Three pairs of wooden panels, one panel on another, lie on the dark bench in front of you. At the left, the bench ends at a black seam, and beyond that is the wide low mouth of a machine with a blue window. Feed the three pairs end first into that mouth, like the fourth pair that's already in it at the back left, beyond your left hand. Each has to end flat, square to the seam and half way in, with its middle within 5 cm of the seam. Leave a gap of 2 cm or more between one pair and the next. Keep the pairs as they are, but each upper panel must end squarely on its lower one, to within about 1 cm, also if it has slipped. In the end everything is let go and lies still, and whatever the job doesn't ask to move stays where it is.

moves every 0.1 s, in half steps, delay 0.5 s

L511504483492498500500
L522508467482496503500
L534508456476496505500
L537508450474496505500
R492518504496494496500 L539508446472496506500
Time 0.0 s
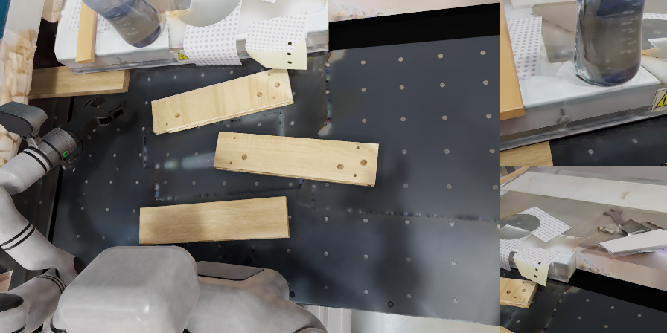C572 R561599264474560575594500533062e566594177 L376658322523560576595500470062e369642220

R486536507493486490500 L537508446472496506500
R478550509489480487500 L537508448474496507500
R475558511487478487500 L539510448474496507500
R475560513487478485500 L539508450474498505500e483468549
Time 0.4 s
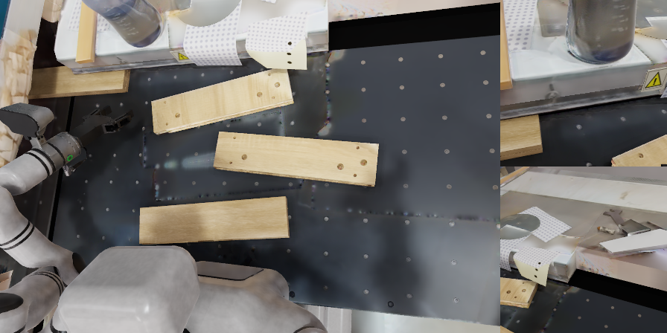C572 R561599264474560575594500533062e567594178 L382661313520572566597496475062e368640225

R475560513489478485500 L539508450474496503500e479462547
R475558513489476485500 L529510448476496507500
R475558513487476485500 L533510446476498507500
R477558513489478485500 L531508446478498505500e470448538
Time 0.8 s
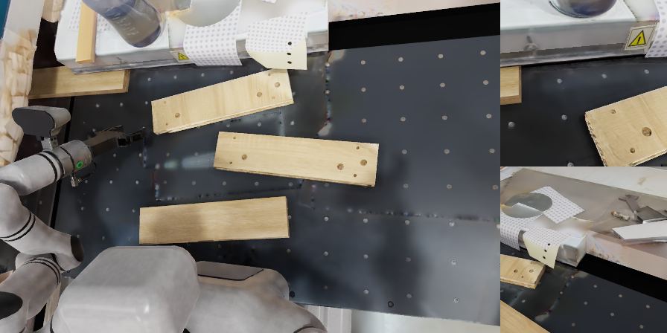C572 R557609266470568567589496545062e568595181 L390664301514585550598495481062e367637234

R477558515489478485500 L527508448480498505500
R475560513489478485500 L527508446480498505500
R475558515489476485500 L531510444480498503500e502468534
R477558515489476485500 L529510444480498503500
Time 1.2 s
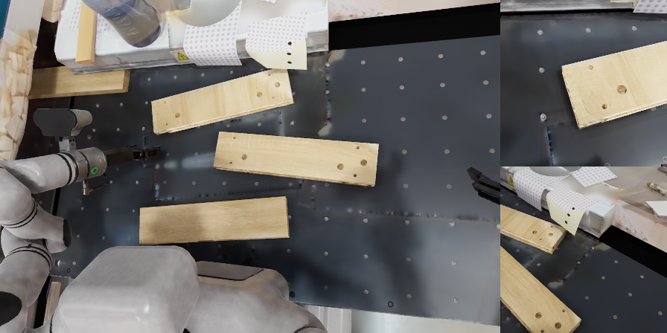C572 R552622268468577555580491559062e570596186 L399667289511594533599493487062e364630243

R477556515491478484500 L529512444480498503500
R477556515491478484500 L533514442480500503500e520486527
R477558515489478487500 L533512442480498503500e519486525
R475556515489478487500 L531512444480498503500
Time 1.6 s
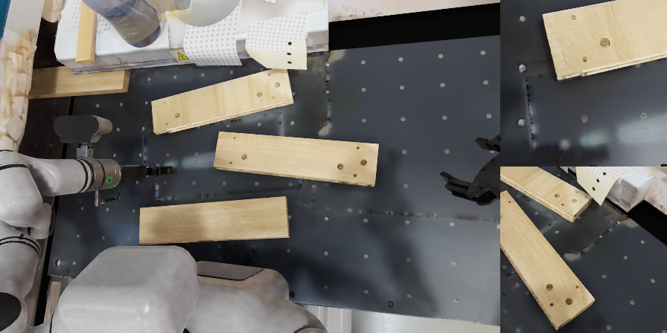C572 R547635270468585542568489572062e571597193 L405669277508598518599494492062e363623250

R475556515489478487500 L533514442480498501500
R475556517491476486500 L533514438480498501500e519496515
R475556519491476486500 L533514438480498503500e515488517
R475558517491478486500 L531514444480496503500
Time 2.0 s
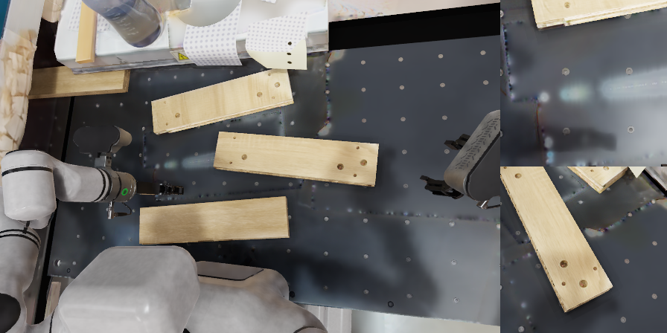C572 R543648272472591530555490583062e572599202 L411672265505600503600495496062e366620255

R475558517491478486500 L533514442480496501500
R483532513496488492500 L520508463488498501500e503488510
R485526513496490494500 L518508467488500501500e497478514
R486536509494486492500 L516510469488496503500
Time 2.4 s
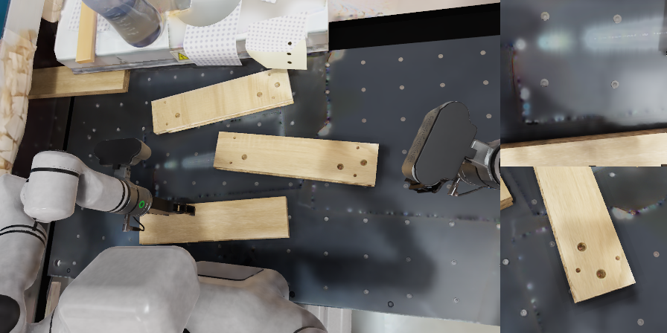C572 R538661274478596517539492592062e572601212 L417675252503599489600497499062e371620258

R482536509494486492500 L518508465488496501500
R488520507496494496500 L513504477492500500500e499484510
R490516507498494496500 L509504481494500500500e495476514
R494520504496494496500 L507504488496498500500
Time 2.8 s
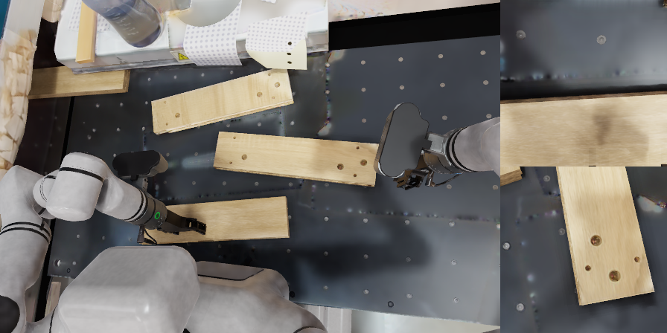C572 R535670277484598510529495596062e569604222 L422678243503598478600498502062e374620260

R492518504496494496500 L507504484494498500500
R494514504498494496500 L509504483494498500500
R494512502498494498500 L507504484e502492506
R494512502 L505504486496500500500e500490508
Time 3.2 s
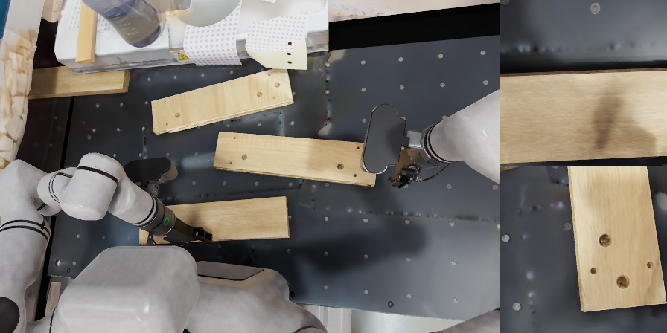C572 R533675278488599506522497598062e567606227 L425679238502596472600499503062e374618262

R494512504498498498500 L504502492496500500500
R494512504498496496500 L505502490
R494510504 L505502488496500502500
R496504500 L504500494
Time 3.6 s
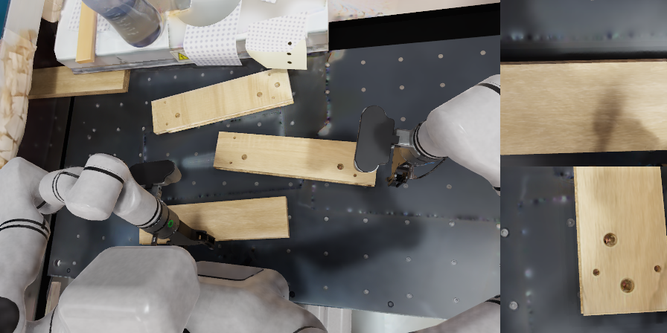C572 R532679278490599503517499598062e566607230 L426680234503595469600499505062e375617262

R500502500
hold
hold
L500506498
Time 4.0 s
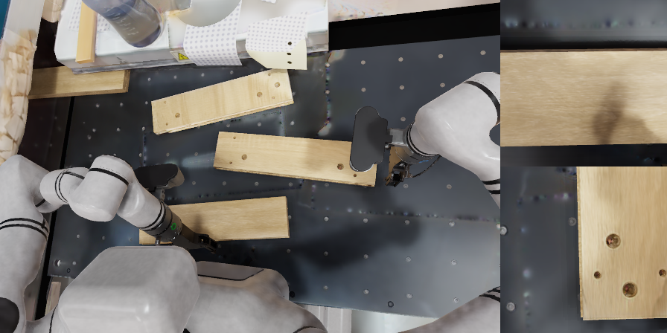C572 R531681279492600502515500599062e564608232 L427681233502594466600500505062e375617263

L500512498
L500514498
L500508500
L500508500
L500512500
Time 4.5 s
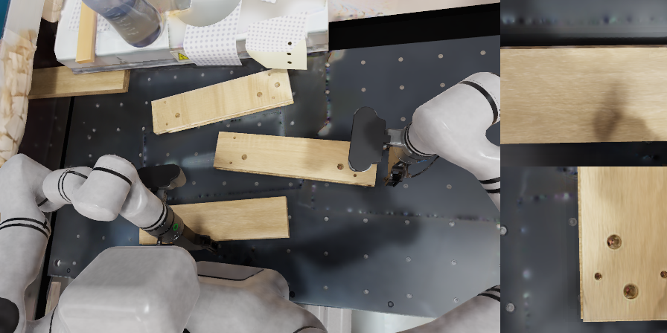C572 R531681279492600502515500599062e564608232 L427681232502594466600500505062e376617263

L500514498
L502514500
L502514500
L502514500
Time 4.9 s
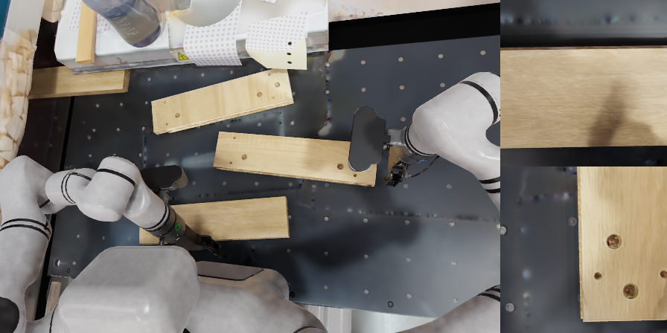C572 R531681279492600502516500599062e564608232 L427683232502594466600500505062e376618262

L500512498
L500514498
L500510500
L502510500
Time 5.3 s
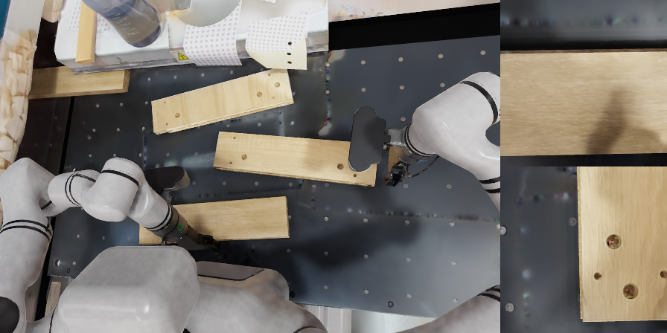C572 R531681279492600502516500599062e564608232 L427686232502594466600500505062e375619261

L502512500
L500512498
L500510498
L500512500
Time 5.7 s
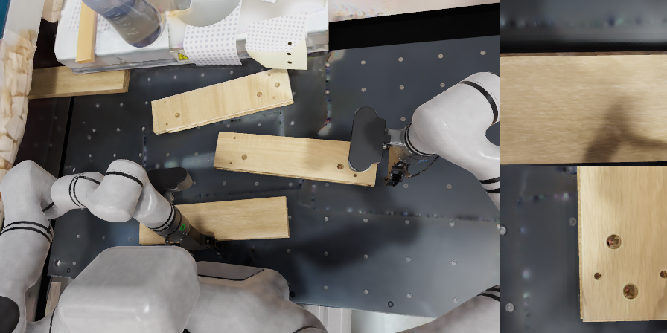C572 R531681279492600502516500599062e564608232 L427688232502594466600500505062e375620260

L500500500
L500500500500500500500
L500498500
hold
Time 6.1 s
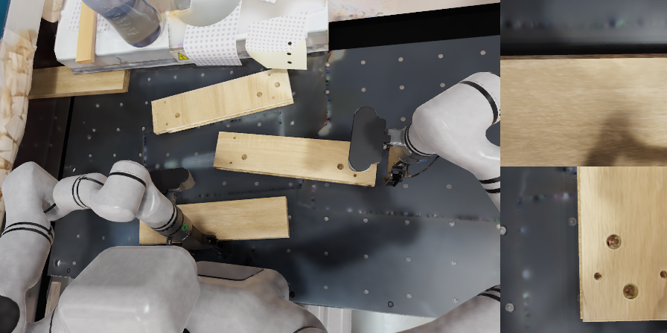C572 R531681279492600502516500599062e564608232 L427690232502594466600500505062e375621260

L498494504
L498490506500498500500
L497494518
L497500526
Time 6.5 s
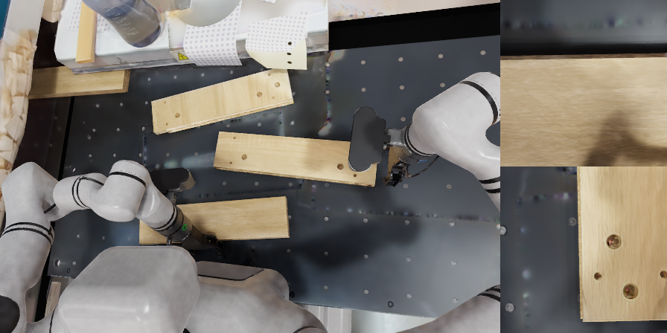C572 R531681279492600502516500599062e564608232 L427689232502594466600500504062e374621260

L496502532506504500500
L494500534510508499500
L494500540512510501500
L494502542512512501500
L496502536510508499500
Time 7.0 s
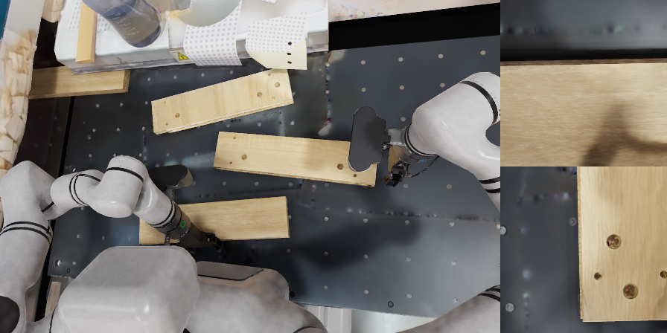C572 R531681279492600502516500599062e564608232 L427688235502594465600500505062e374620261

L498502528508504500500
L499494512
L500486500
L499462490
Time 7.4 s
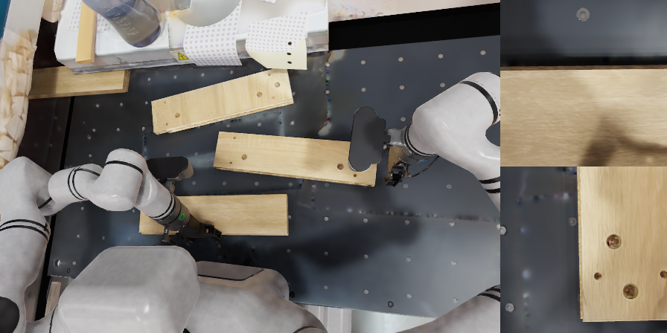C572 R531681279492600502516500599062e564608232 L426688241500596471600500497062e375618262

L499442486
L510460497504514498500
L525486509506524494500
L539494512508530492500
